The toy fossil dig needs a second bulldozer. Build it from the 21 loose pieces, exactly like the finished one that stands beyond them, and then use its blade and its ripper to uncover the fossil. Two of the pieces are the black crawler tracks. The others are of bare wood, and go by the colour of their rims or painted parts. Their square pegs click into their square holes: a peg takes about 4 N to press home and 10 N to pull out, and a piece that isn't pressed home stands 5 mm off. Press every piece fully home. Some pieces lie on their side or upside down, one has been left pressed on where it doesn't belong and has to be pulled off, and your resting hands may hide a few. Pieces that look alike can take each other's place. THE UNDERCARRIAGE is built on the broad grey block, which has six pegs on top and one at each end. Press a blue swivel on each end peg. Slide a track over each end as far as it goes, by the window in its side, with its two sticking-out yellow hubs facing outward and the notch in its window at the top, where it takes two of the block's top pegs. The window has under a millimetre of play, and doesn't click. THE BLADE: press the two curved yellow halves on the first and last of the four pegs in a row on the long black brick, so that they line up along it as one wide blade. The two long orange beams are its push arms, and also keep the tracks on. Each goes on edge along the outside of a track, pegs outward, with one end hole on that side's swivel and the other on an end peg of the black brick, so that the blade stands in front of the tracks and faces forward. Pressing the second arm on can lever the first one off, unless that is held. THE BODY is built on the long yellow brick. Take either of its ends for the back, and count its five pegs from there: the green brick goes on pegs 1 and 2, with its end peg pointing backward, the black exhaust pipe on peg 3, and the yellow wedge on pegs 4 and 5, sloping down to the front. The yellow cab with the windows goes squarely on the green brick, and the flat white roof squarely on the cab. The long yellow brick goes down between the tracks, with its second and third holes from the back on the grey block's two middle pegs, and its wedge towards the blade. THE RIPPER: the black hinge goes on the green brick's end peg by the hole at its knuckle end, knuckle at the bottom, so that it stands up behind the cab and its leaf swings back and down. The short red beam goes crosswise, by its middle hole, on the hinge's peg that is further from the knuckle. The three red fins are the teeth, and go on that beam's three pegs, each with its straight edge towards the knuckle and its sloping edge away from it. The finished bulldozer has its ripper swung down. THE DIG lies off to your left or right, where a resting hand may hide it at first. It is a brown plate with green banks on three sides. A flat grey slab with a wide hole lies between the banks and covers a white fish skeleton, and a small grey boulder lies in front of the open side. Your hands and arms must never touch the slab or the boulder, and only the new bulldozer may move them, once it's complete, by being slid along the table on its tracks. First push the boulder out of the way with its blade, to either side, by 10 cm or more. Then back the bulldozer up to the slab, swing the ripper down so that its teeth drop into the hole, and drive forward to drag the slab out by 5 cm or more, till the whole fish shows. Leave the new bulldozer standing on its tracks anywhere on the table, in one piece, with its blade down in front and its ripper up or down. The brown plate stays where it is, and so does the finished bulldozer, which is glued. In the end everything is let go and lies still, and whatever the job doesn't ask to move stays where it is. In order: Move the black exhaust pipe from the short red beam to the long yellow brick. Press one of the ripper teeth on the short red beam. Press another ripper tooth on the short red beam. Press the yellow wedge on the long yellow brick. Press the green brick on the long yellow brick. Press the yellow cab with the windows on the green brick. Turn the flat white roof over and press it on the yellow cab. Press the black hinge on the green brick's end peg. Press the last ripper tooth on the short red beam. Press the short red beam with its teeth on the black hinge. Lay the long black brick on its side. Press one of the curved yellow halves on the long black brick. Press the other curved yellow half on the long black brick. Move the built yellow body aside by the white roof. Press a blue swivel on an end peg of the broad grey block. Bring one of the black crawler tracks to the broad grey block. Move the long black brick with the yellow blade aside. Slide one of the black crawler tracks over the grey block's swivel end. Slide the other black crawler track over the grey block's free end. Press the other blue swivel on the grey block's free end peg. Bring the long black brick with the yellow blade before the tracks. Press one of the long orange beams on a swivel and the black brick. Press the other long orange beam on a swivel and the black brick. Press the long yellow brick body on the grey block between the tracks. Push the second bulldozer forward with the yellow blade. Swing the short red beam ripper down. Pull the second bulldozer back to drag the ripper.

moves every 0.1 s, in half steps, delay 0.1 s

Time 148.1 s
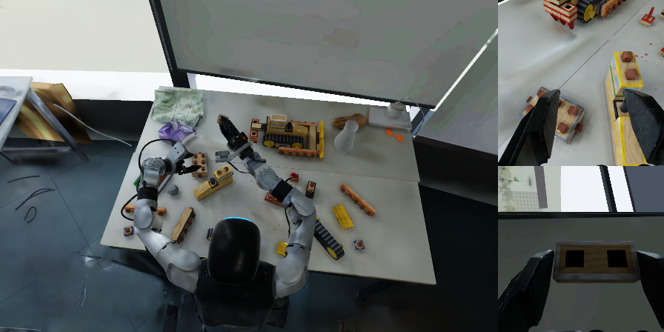C560 R477684400439458567515410458063e539709336 L453739397573550547554500416051e425714329

R456514453526484462490
R459522452524482463490
R462526453524482463490
R466532454524482463490
R468536454524482463490
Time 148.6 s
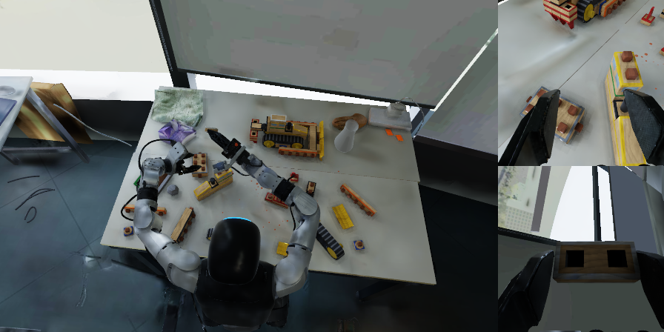C560 R468686391421466551498418442063e541705336 L453739397573550547554500416051e425714329

R473542456522484464490
R475548455522484464490
R482554457521484462490
R487558460521484462490
R494564462519484462490
